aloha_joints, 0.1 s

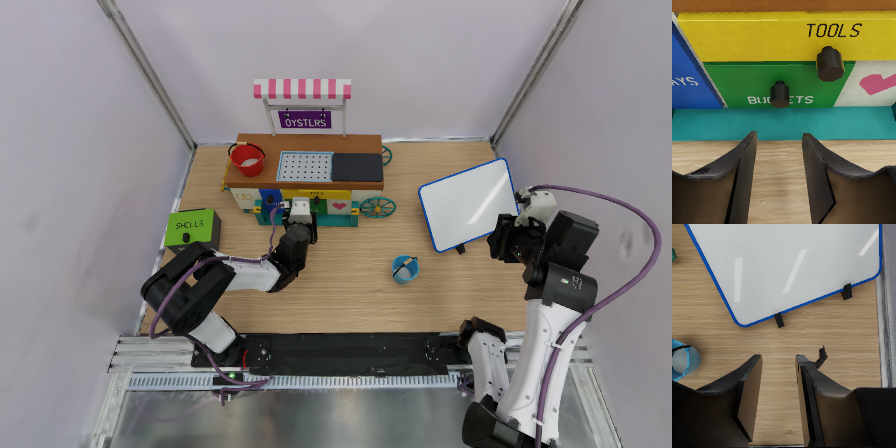R joints -26 40 55 -52 -21 -16, 207 -351 234, 82 -1 -57, 0 -100 1, 31. L joints -41 94 29 46 -37 -11, 356 120 87, 97 -5 -25, -5 -100 0, 36. Camera -116 13 863, 51 2 -86, -1 -100 -2
[-0.714, 1.632, 0.510, 0.810, -0.646, -0.185, 0.41, -0.452, 0.702, 0.953, -0.913, -0.359, -0.272, 0.35]

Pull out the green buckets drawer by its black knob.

[-0.715, 1.633, 0.506, 0.817, -0.643, -0.183, 0.42, -0.452, 0.702, 0.953, -0.913, -0.359, -0.272, 0.36]
